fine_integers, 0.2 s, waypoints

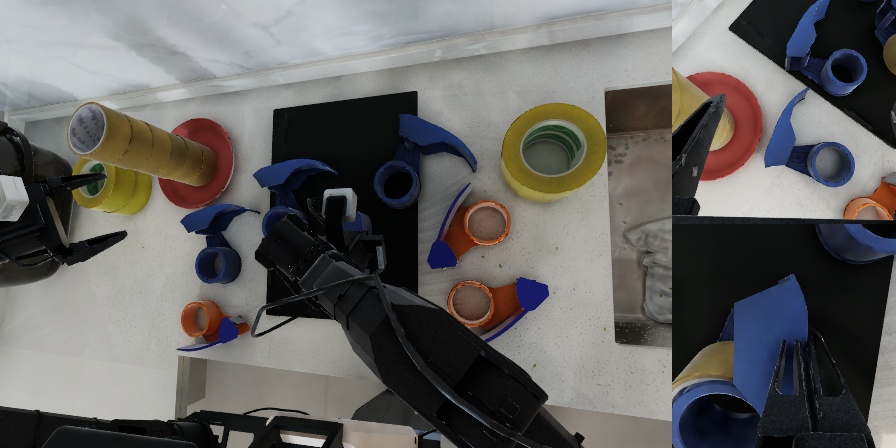R 336 -25 83, 43 -1 -90, -4 -100 -1, 3. L 383 310 286, 40 -66 -64, -84 -54 4, 100. Camera 277 -211 719, 12 34 -93, -3 -94 -34
33649,-2496,8277,30611,-664,6964,265,38303,31005,28574,22079,-11733,10105,9980

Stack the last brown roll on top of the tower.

33419,-2422,6756,30592,-448,6868,0,35671,26361,25242,20775,-13121,9627,10100
